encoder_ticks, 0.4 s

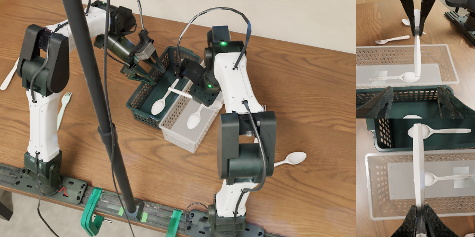R joints 19 91 79 -64 -17 -55, 300 -98 177, 12 34 -93, 97 -26 3, 10. L joints -12 117 96 -75 64 98, 336 31 191, -21 -87 -45, -97 25 -3, 49. Camera -278 -197 977, 52 14 -84, 26 -97 0
2267,3083,2943,1318,1855,1422,10,1908,3377,3135,1196,2771,3168,49

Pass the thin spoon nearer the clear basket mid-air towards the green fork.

2267,3083,2943,1318,1855,1422,0,1880,3355,3088,1282,2770,3110,50
